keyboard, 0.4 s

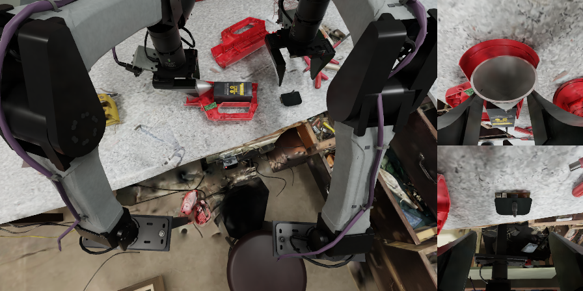R 194 462 341, 3 99 -11, 98 -1 19, 86. L -74 480 331, 1 100 -2, 3 2 100, 52. Camera 543, -2 95 31, 100 2 0

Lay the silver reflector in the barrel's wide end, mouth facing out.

L> f5 k1 x39
